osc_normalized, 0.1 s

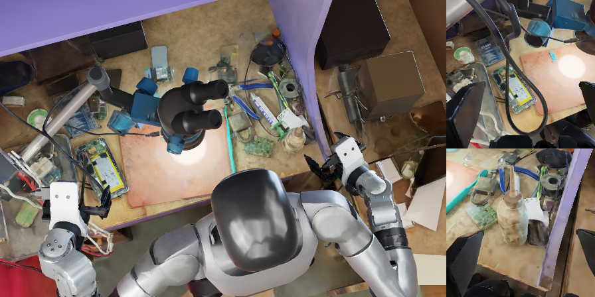R 154 -219 114, 81 31 -50, 36 -93 -1, 81. L 165 276 265, 75 -30 -59, -36 -93 1, 81. Camera -104 81 1288, 26 -7 -96, -27 -96 0

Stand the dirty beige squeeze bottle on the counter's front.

[-0.006, 0.013, -0.033, 0.001, -0.005, -0.004, -1.00, 0.000, 0.000, 0.000, 0.000, 0.000, 0.000, -1.00]
